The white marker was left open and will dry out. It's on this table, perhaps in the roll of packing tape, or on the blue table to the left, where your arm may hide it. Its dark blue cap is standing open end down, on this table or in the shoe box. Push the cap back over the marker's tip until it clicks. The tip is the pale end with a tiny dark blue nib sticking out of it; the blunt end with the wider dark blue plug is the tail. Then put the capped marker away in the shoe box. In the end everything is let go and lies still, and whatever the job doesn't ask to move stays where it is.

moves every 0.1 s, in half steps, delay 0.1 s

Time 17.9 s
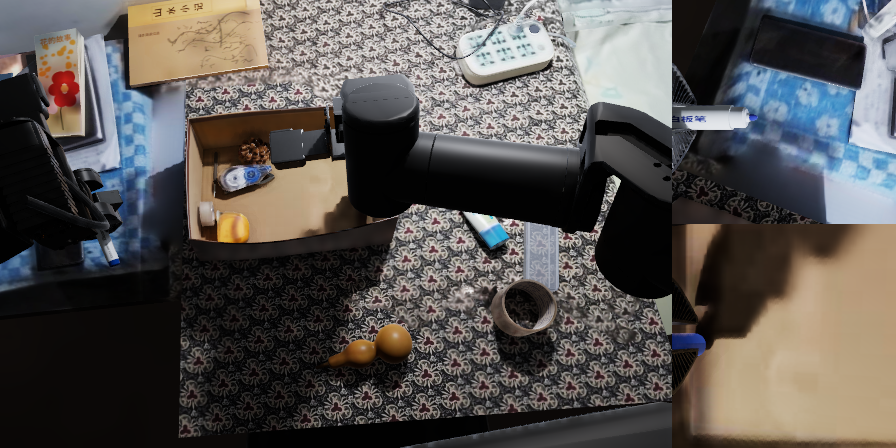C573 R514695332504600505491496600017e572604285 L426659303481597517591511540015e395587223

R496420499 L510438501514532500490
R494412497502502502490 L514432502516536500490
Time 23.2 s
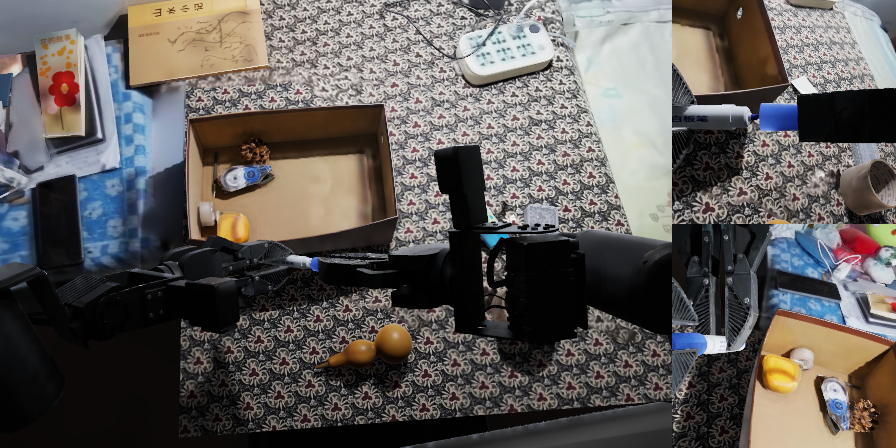C573 R500652287428566521569564534017e629614256 L487665293568564535507542409015e393586212

R487512504
R487512504
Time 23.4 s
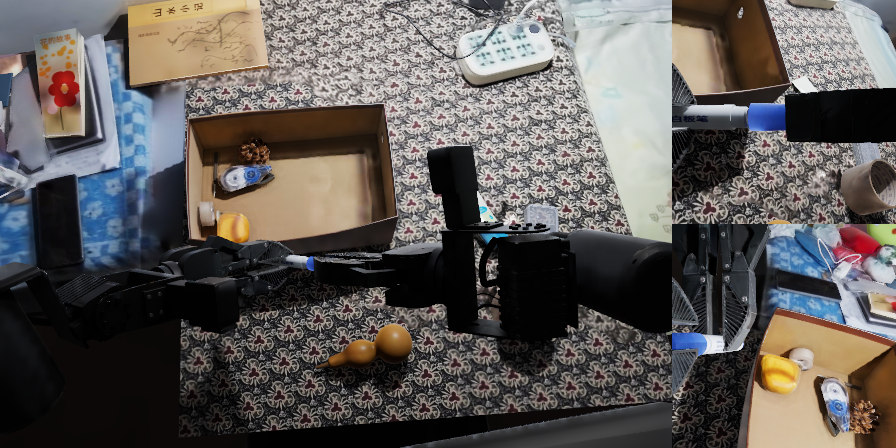C573 R498653288428566521569564534017e627615257 L487666293568565535507542409015e393586212

R485512504
R485512504
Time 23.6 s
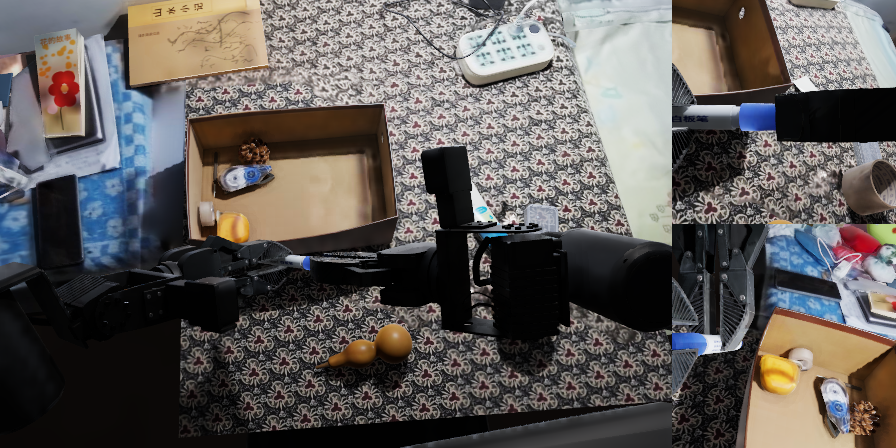C573 R497654288428566521569564534017e626616257 L487666293568565535507542409015e393586212

R485512504
R485514504 L506496497
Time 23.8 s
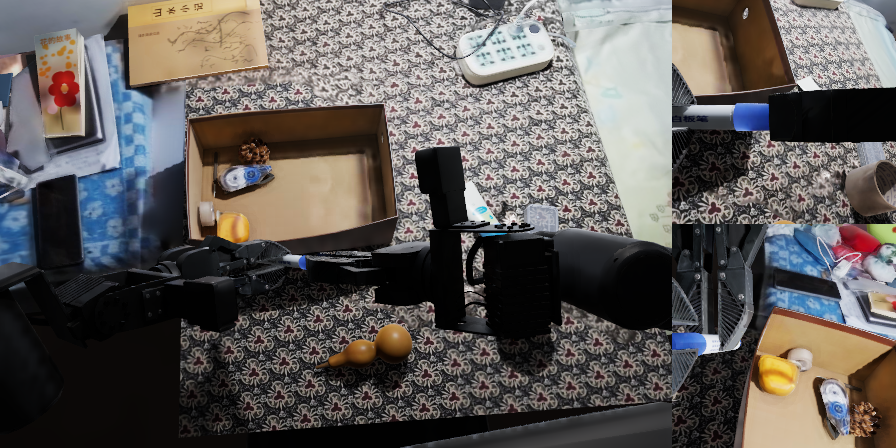C573 R496655289428566521569564534017e625617257 L486666293567565535507542409015e393586212

R485512504 L511492495
R490510503 L517490496
